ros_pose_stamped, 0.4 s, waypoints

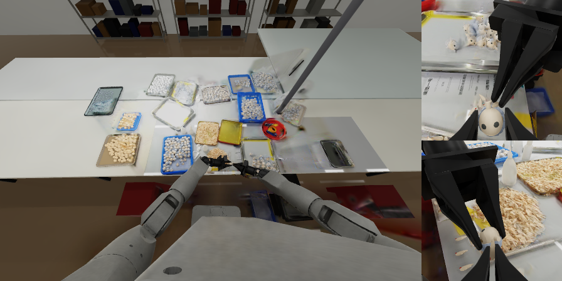R 450 -110 76, 40 86 -30, 91 -42 0, 5. L 458 -80 73, 7 -92 -38, -100 -8 1, 25. Base. Head 0 62. Camera 162 59 983, 48 1 -88, 2 -100 0
right_pose: {position: {x: 0.4495, y: -0.1101, z: 0.0759}, orientation: {x: -0.681, y: -0.432, z: -0.498, w: 0.318}}
right_gripper: {position: 0.0051}
left_pose: {position: {x: 0.4576, y: -0.0804, z: 0.0732}, orientation: {x: 0.613, y: -0.560, z: 0.407, w: 0.381}}
left_gripper: {position: 0.0248}
base: {forward: 0.0000, left: 0.0000, turn_left: 0.000}
head: {pan: 0.000, tilt: 1.078}

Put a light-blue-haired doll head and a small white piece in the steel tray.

right_pose: {position: {x: 0.4913, y: -0.1946, z: 0.0706}, orientation: {x: -0.807, y: -0.359, z: -0.403, w: 0.241}}
right_gripper: {position: 0.0032}
left_pose: {position: {x: 0.4689, y: -0.0986, z: 0.0721}, orientation: {x: 0.653, y: -0.555, z: 0.390, w: 0.337}}
left_gripper: {position: 0.0216}
base: {forward: 0.0000, left: 0.0000, turn_left: 0.001}
